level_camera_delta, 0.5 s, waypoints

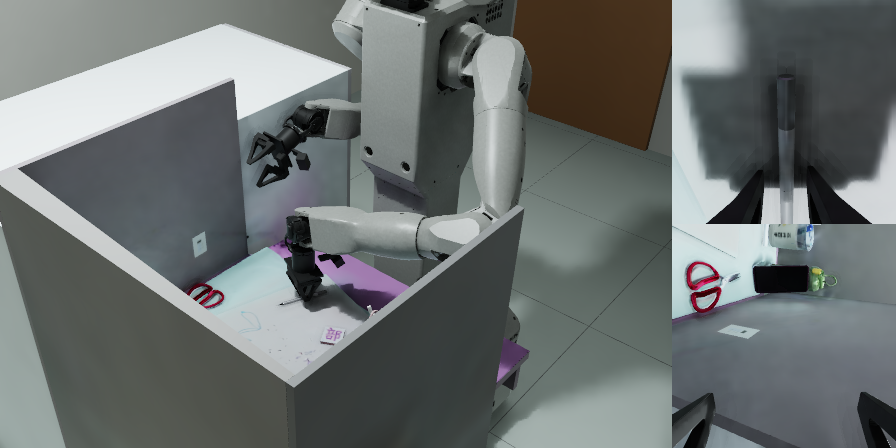R -204 1034 1746, -62 38 -69, -23 -93 -30, 89. L -81 1286 1561, 0 100 0, 41 0 -91, 26. Camera 1305, 0 56 83, 100 0 0

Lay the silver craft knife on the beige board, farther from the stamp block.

R500500500 L498499503500500500502
